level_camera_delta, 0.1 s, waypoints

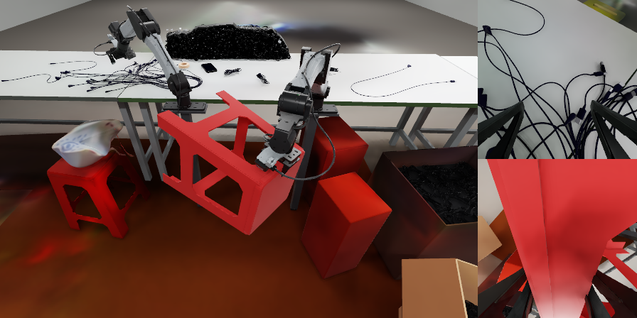R 120 561 603, -15 99 3, -74 -13 66, 60. L -707 514 1500, -51 70 50, 70 0 72, 98. Camera 598, 0 65 76, 100 1 0

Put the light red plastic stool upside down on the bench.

R482398522508483523459 L500500500499501499500
